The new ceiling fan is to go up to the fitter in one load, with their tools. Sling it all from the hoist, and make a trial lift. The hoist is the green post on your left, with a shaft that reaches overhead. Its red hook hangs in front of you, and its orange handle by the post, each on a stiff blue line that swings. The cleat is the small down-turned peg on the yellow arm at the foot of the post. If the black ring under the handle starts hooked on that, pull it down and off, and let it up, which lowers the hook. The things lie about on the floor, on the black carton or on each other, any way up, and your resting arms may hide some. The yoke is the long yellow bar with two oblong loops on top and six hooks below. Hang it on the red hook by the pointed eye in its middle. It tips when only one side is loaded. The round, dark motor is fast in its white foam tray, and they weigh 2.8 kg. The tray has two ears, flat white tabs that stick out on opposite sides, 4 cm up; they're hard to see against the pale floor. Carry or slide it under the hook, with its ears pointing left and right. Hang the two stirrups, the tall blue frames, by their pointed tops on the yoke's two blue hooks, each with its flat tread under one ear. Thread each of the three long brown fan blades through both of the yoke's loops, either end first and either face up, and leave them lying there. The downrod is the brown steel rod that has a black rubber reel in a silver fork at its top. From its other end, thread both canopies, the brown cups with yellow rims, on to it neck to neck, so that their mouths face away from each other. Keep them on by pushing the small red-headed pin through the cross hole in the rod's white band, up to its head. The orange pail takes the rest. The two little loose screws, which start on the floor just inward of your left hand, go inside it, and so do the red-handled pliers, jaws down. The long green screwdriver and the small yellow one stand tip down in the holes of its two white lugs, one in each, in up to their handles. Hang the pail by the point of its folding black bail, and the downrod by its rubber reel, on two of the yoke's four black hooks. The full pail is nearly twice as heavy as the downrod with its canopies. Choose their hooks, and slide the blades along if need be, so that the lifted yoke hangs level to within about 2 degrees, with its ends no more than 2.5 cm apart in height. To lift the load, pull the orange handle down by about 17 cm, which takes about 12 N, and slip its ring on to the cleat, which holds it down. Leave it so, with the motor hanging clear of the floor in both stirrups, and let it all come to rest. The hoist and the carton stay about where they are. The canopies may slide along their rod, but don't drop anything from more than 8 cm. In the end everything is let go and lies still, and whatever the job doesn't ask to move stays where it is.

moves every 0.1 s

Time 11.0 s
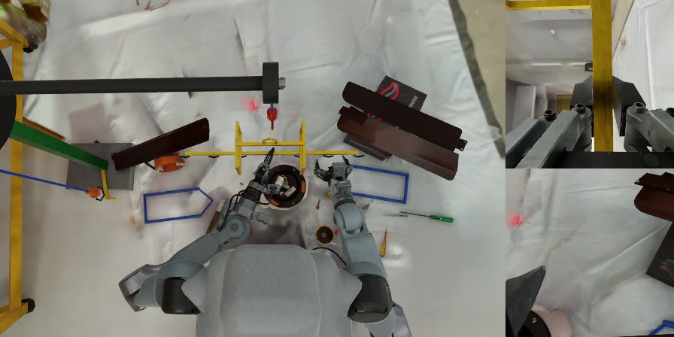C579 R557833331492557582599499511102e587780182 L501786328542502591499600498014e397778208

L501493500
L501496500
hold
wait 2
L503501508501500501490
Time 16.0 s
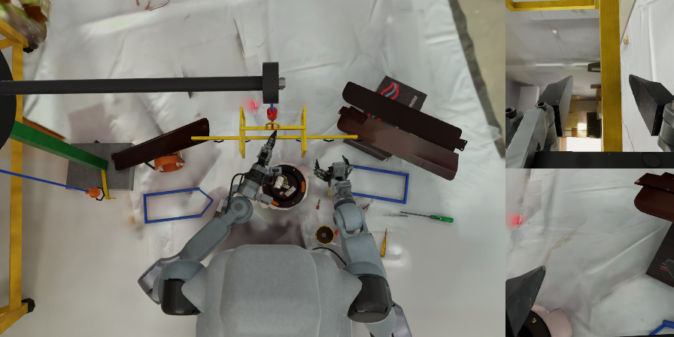C579 R557833331492557582599499511102e587780182 L503795345543500590499600501049e409786212

L499502499
hold
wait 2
L494500486
L489500472
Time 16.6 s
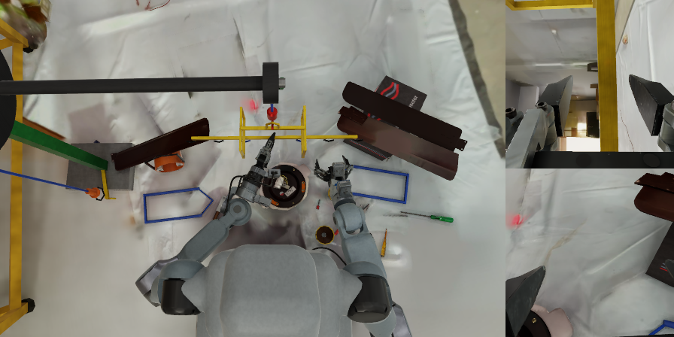C579 R557833331492557582599499511102e587780182 L501795341543500590499600500049e407785209

L491501474
L489501476500499500500
L484501473500499501500
L489503476
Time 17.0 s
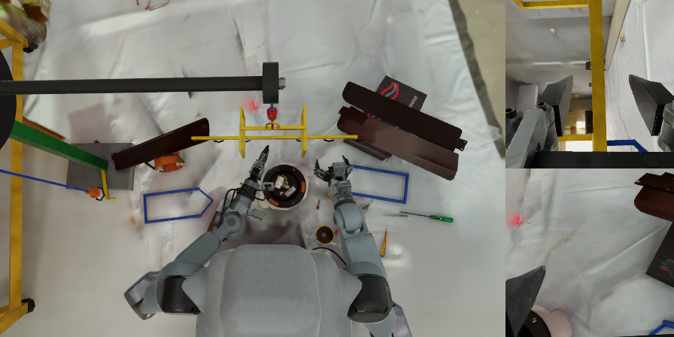C579 R557833331492557582599499511102e587780182 L496797330542501591498600500049e401779201

L485508483497499503500e492488480
L478515484494498504500e491486479
L475519483493497505500
L476519485493497505500
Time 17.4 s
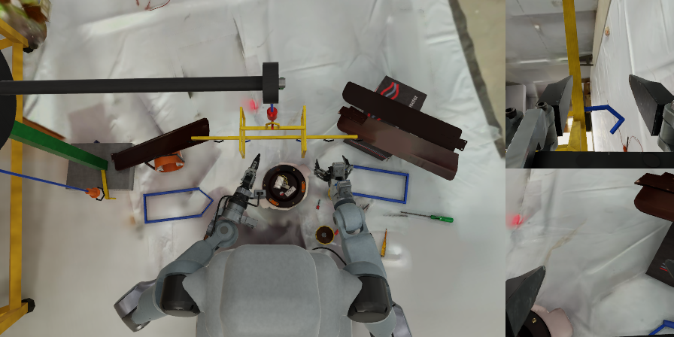C579 R557833331492557582599499511102e587780182 L487803324539511591491599492049e396773194

L476520486493498505500
L475521486493498506500
L483513491496498504500e499491486
L484513490496498503500e501492484
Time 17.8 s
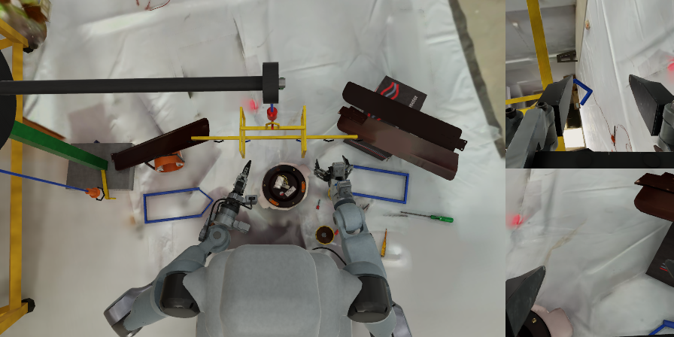C579 R557833331492557582599499511102e587780182 L478811320535521591485597483049e392767190

L478518488494497504500
L474522486492497506500
L484513491495499504500
L484512491496499504500e500492488
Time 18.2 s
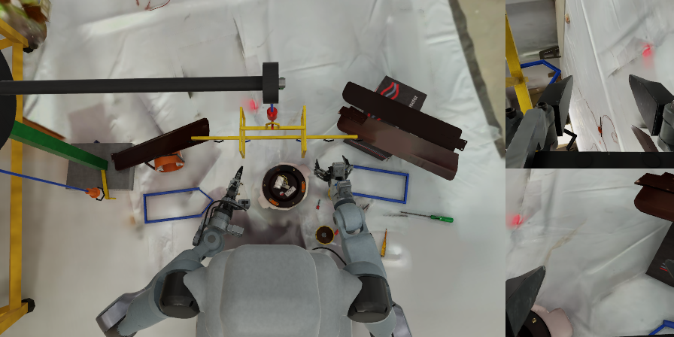C579 R557833331492557582599499511102e587780182 L470818315531531590479594475049e389762187

L478518488494498505500e501491485
L474522485493497505500
L484513491496498503500
L483514491495498504500
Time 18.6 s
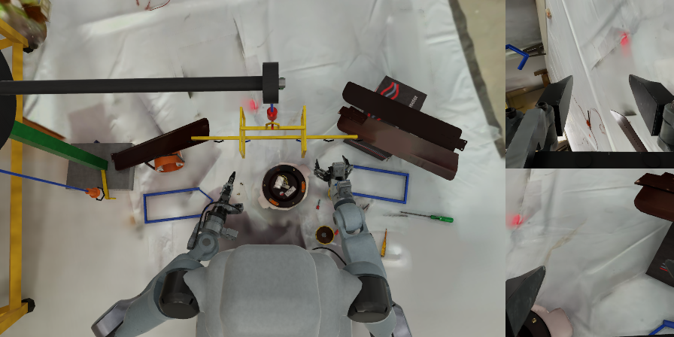C579 R557833331492557582599499511102e587780182 L461825311526540588474590467049e388758183

L478519488493497505500
L474521486493497506500e501491489
L484513491496499504500e506496488
L482514491496498503496
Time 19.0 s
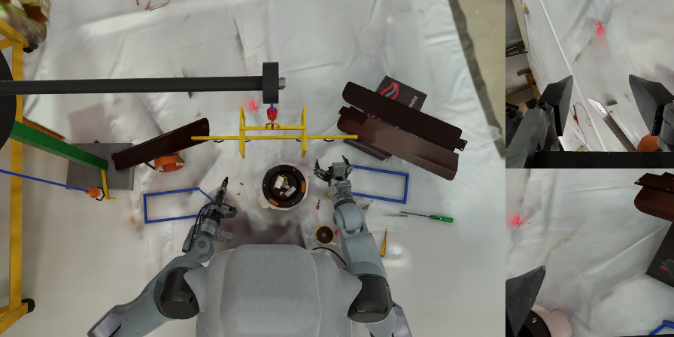C579 R557833331492557582599499511102e587780182 L453832307520548585469586459049e388755180

L477519488494497505500
L473524485492497506500
L483514491495499504500
L482514491495498504500e505498492
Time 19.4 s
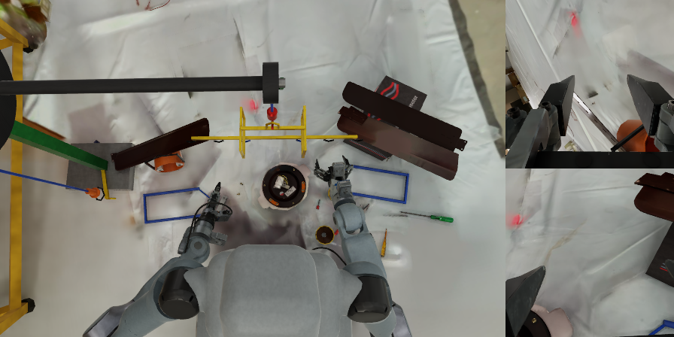C579 R557833331492557582599499511102e587780182 L444839302514557581464579451046e386752179

L477519488494497505500e506499490
L473522486493496505500
L483514491496498504500
L483513491495497504500
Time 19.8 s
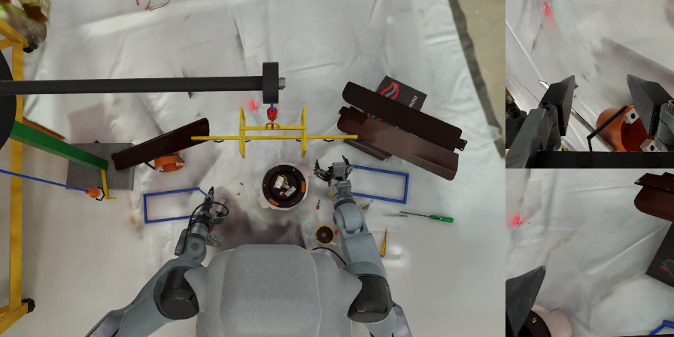C579 R557833331492557582599499511102e587780182 L436846298507564577462573443046e387752177

L477518487493496504500
L474520486493496505500e506501493
L472520486492495505500e509503492
L473520485492493504500
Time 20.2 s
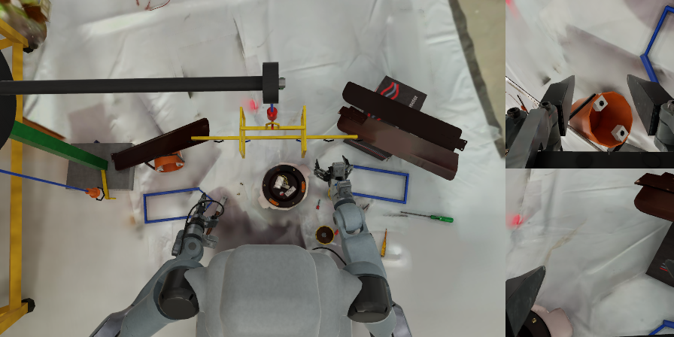C579 R557833331492557582599499511102e587780182 L425854292497572569461563433046e389752175

L475517488493493504500
L475518486493493504495
L473517488493492504495
L476515489493492503500e512510495
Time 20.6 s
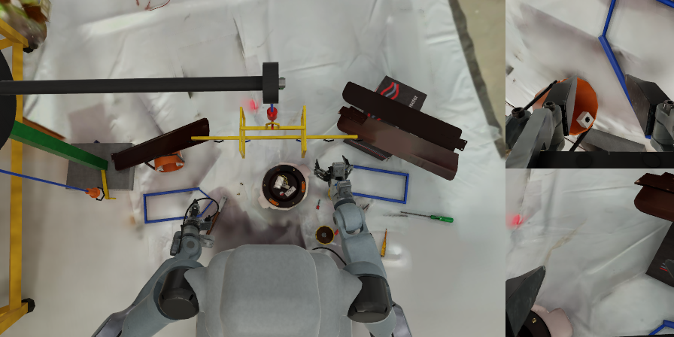C579 R557833331492557582599499511102e587780182 L415861286486579560465553422042e390753175

L477514490493491503500e515513494
L473515488493490503500
L477512492494492503500
L476513491493491503500
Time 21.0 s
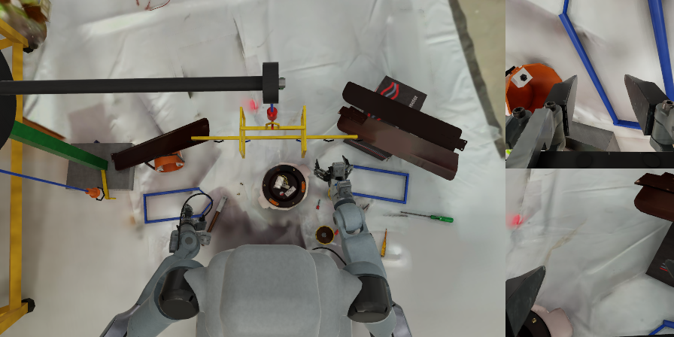C579 R557833331492557582599499511102e587780182 L406867282476583550472543414041e393757174

L474514489493488503500e517518500
L479511491495490502500e519517497
L479512490494490502500
L472514488492488503500
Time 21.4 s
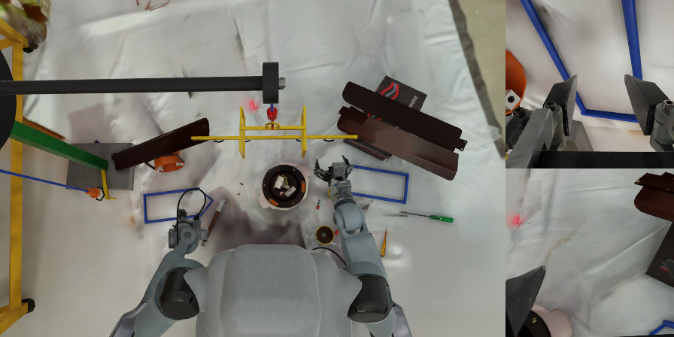C579 R557833331492557582599499511102e587780182 L395873275465587535486532406041e399763175

L478510493494490503500
L480510493495491503495e517518505
L479512491494490502495e520520505
L479512490494490502500
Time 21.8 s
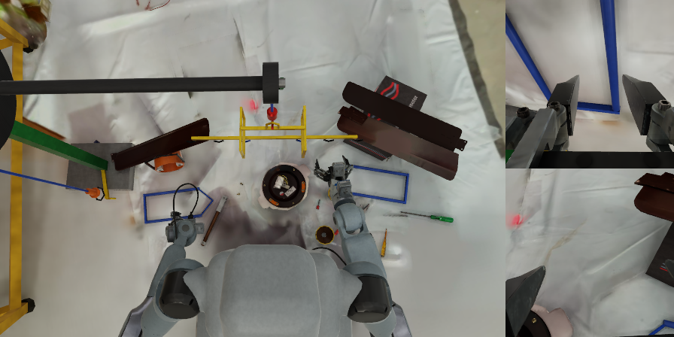C579 R557833331492557582599499511102e587780182 L386878271458588521499522403037e404769177

L486505498497494502500
L491505497498495501500
L490505496497495501500e514512503
L489505496497495501500e516513503
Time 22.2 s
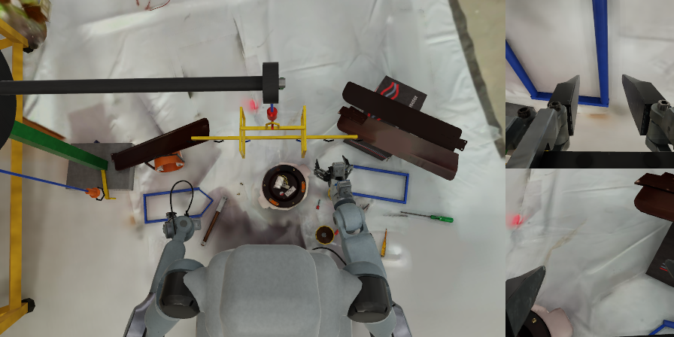C579 R557833331492557582599499511102e587780182 L381880269455588513505518402037e407773179

L492505498498495501500
L492504498498497501500
L495503499499497501500
L495503498499497501500e509507503
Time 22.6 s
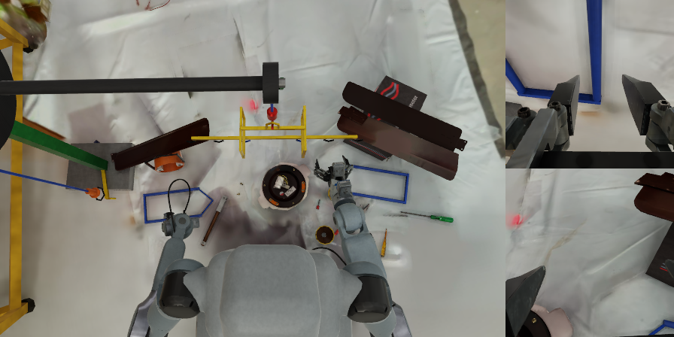C579 R557833331492557582599499511102e587780182 L378881267453588509510515402037e409775181

L495503499498497500500e511508503
L495503499498497500500
L496501502
hold
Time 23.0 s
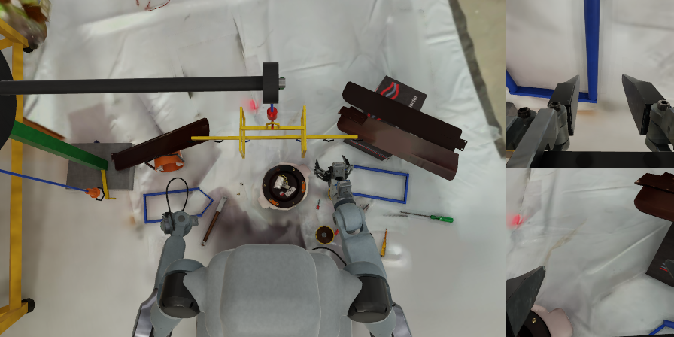C579 R557833331492557582599499511102e587780182 L377882267453588506512513402037e411777182

hold
hold
hold
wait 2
R488506492492498500500
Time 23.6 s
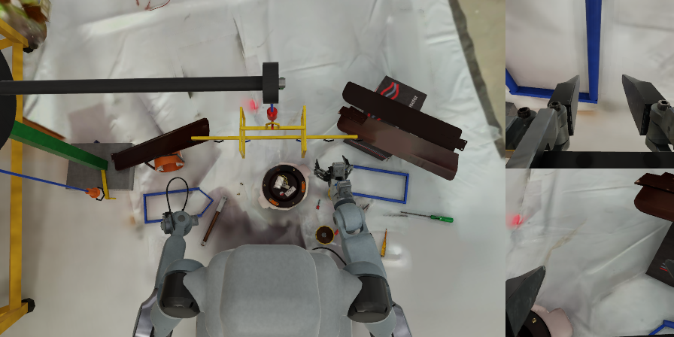C579 R556835330491559580599499511102e589780183 L377882267453588506513513402037e411777182

R477512484484496499500
R470509484483494499500
R471509484484494499500e569483559
R484505491492495498500
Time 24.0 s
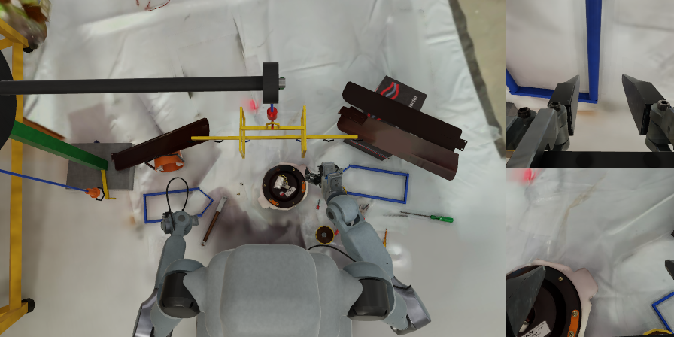C579 R546840324487576564599503517102e601778196 L377882267453588506513513402037e411777182

R487508487494494497500
R483516476491493498500e530485532
R487512482493493497500e526486529
R491513481496493497500
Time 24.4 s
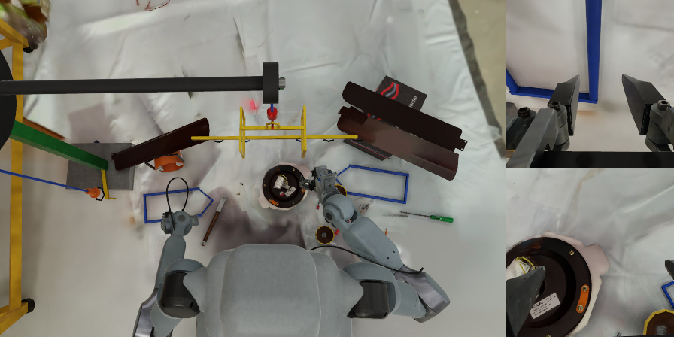C579 R541845317484582554597502525102e613772206 L377882267453588506513513402037e411777182

R491517475497492497500
R491521469497491497500e519484511
R493523469497491497500e521482516
R496524471497490496500
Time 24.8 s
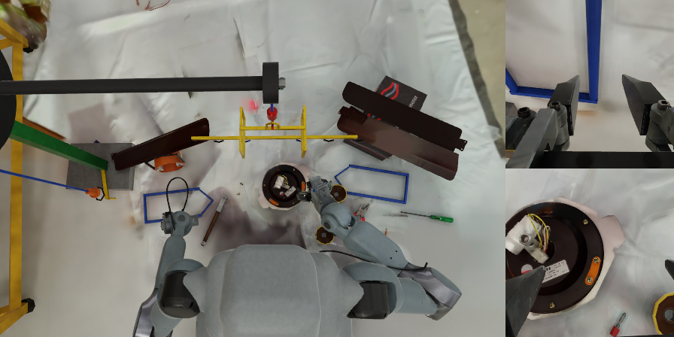C579 R537852307482585550594499535102e618768209 L377882267453588506513513402037e411777182

R495524470496490496500
R498516480497494498500
R498518481497494498495e509492518
R498523478496493497495e509492522
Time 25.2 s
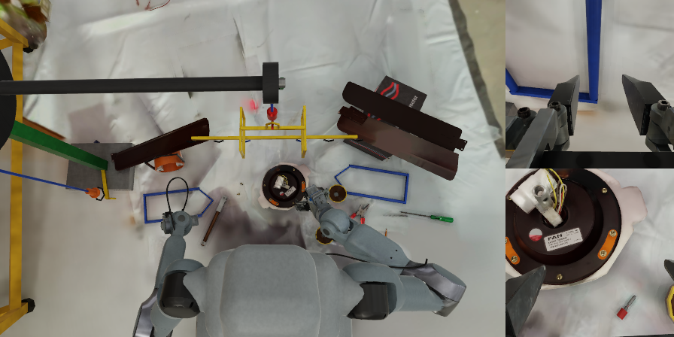C579 R535861297479588543588498547099e621765213 L377882267453588506513513402037e411777182

R497526475495491496500
R497518483497494498500
R499516486497495498500
R498515486497495498500e502498516
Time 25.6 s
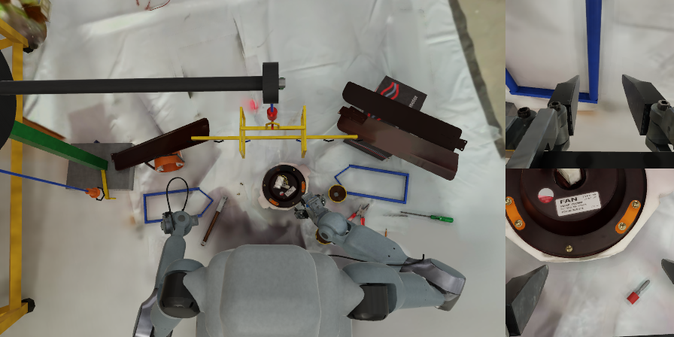C579 R534868290479590537584498554097e622764216 L377882267453588506513513402037e411777182

R499514487497496498500e503497519
R500511491498496498500
R500509493498497499500
R500508494
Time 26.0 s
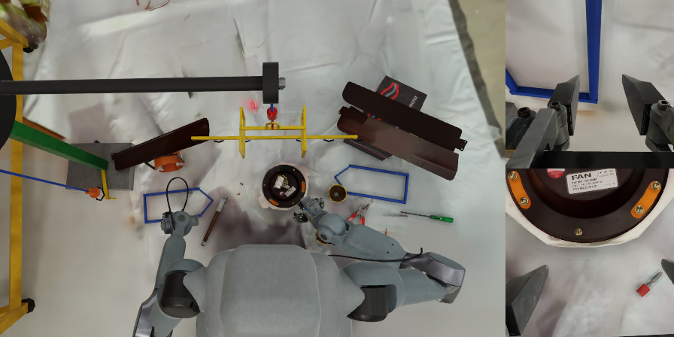C579 R533873285478592532581499558097e623764222 L377882267453588506513513402037e411777182

R500507495499498499500e501497514
R499506494e502496517
R501505496499498498500
R500506495
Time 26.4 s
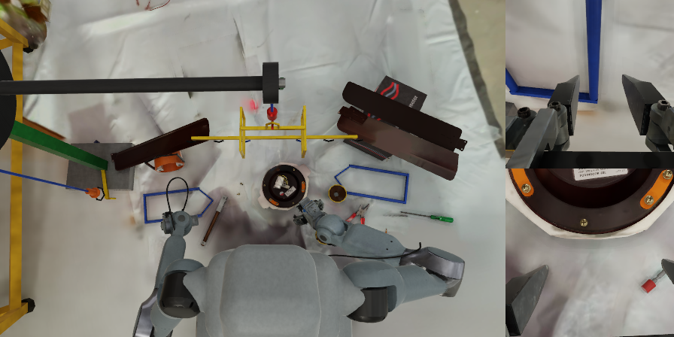C579 R532875283479593530580499560097e623763226 L377882267453588506513513402037e411777182

R499504498499499499500
R500502499e501497510
Re502496509
hold
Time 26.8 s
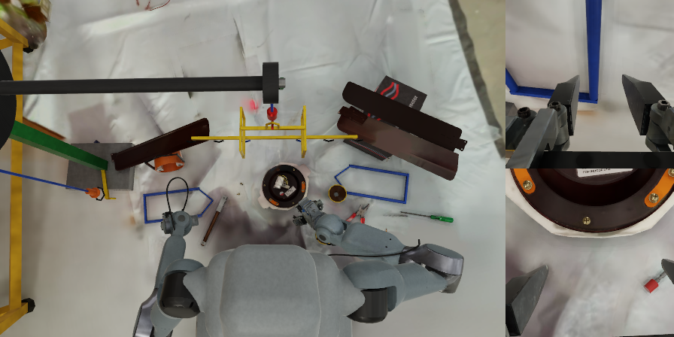C579 R532875283479593529579499561097e623763228 L377882267453588506513513402037e411777182

hold
hold
R497513503501501500500
R492524507501502500500
R490530506499503500500
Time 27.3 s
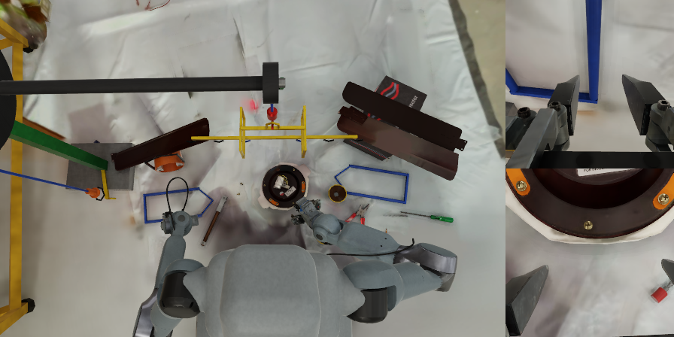C579 R530881284479593530580498559097e620767229 L377882267453588506513513402037e411777182

R492529508
R495522508e488510515
R496516508e491505517
R496508509
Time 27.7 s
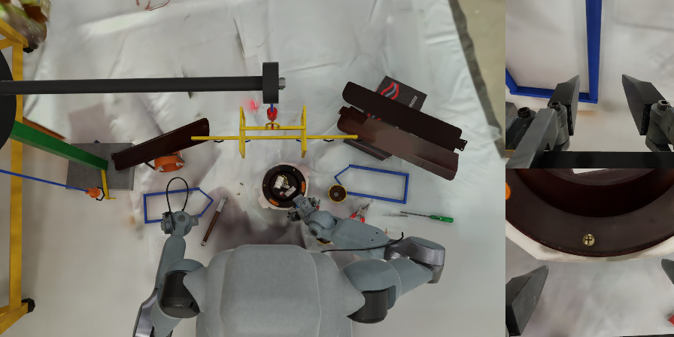C579 R527889288480593530581499558097e615771233 L377882267453588506513513402037e411777182

R494503508
R494501507500503500500
R493500508501504500500
R489498513502506501500e491506509
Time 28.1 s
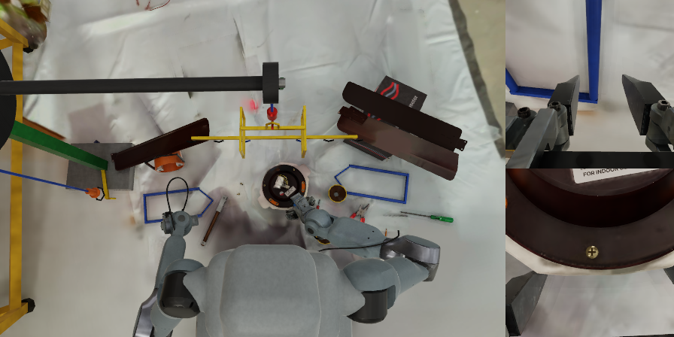C579 R525891288482594530583499555097e612774235 L377882267453588506513513402037e411777182

R484497518502509502500e488508511
R480496526504511502500
R477494531505512502500
R477494532504513502500
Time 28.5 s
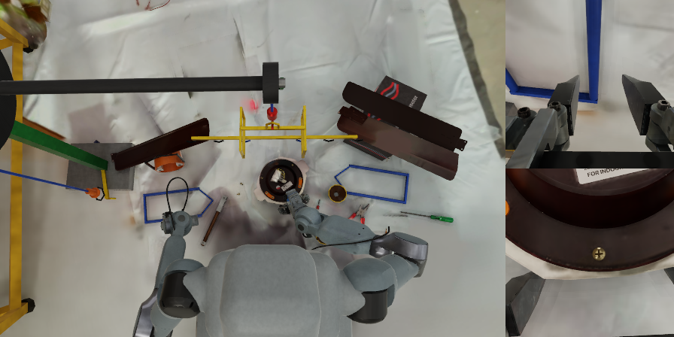C579 R519891295486593534591498542098e605779237 L377882267453588506513513402037e411777182

R477495531504513502500
R479495530504513502500
R480495530504514502500e473514506
R481496530504513502500e472513507
